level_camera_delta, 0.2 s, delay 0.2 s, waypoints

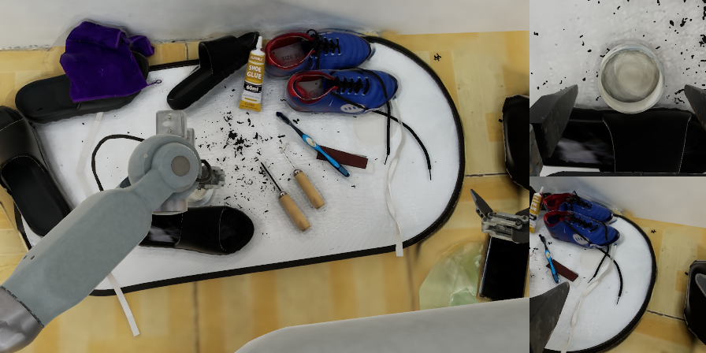R 359 970 244, -29 57 77, 93 -1 36, 101. L -133 1137 279, 0 98 18, 100 0 4, 84. Camera 1203, 0 97 25, 100 0 0

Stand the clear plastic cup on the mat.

L501513501500500500499
